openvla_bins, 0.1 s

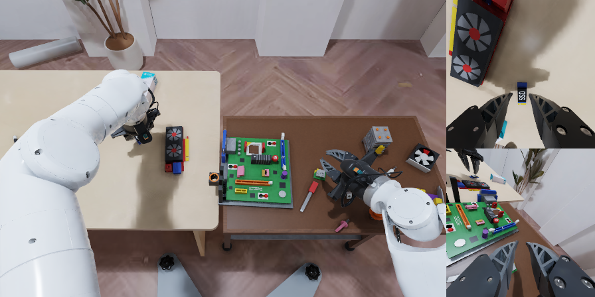R 278 26 779, -39 -41 82, 66 -75 -6, 22. L -263 -45 923, -14 32 94, -83 48 -29, 37. Camera 814, 0 -51 -86

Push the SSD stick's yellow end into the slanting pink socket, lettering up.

128 128 128 128 128 128 66 128 129 129 128 128 128 113
